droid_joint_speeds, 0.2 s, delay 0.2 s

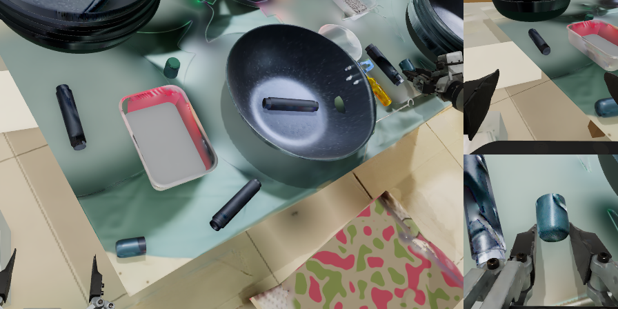R joints -14 47 2 30 23 -11 -31, 726 -593 18, 80 2 -60, 16 -97 18, 28. L joints 123 -75 -35 -133 -11 -7 -1, 302 227 115, 95 -11 -28, -12 -99 -2, 92. Camera 152 197 701, 42 -33 -84, -15 -94 30

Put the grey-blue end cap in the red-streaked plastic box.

[0.01, 0.00, 0.00, -0.01, -0.01, 0.01, -0.01, 0.82, 0.00, 0.00, 0.00, 0.00, 0.00, 0.00, 0.00, 0.00]
